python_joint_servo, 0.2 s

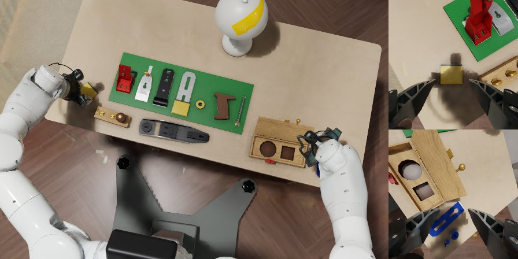R joints 25 -18 -52 -85 38 23 35, 469 -445 113, 36 0 -93, 82 -47 32, 67. L joints -8 -39 53 -62 -81 26 -33, 497 407 45, 22 -15 -96, -57 -82 0, 69. Camera 163 -93 1413, 20 5 -98, 20 -98 -1
right.servo_j([0.443, -0.322, -0.915, -1.481, 0.662, 0.400, 0.612])
right.gripper.move(0.067)
left.servo_j([-0.145, -0.682, 0.930, -1.086, -1.420, 0.458, -0.569])
left.gripper.move(0.069)

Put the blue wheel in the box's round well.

right.servo_j([0.408, -0.305, -0.910, -1.418, 0.726, 0.408, 0.607])
left.gripper.move(0.070)
